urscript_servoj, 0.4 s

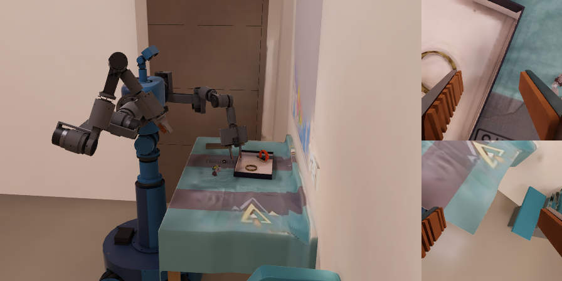R joints 74 -2 -113 106 126 -9, 217 -487 382, 57 0 -82, 48 -81 33, 68. L joints -1 106 -43 -91 74 14, 465 5 84, 15 -25 -96, -95 -30 -7, 40. Camera 517 -1776 818, -10 93 -34, 99 10 0
servoj([1.2858, -0.0399, -1.9797, 1.8566, 2.1969, -0.1627]) # right
rq_move(0) # right
servoj([-0.0223, 1.8497, -0.7513, -1.5922, 1.2841, 0.2419]) # left
rq_move(105) # left

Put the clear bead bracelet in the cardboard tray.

servoj([-0.0286, 1.8642, -0.7499, -1.6071, 1.3069, 0.2868]) # left
rq_move(107) # left
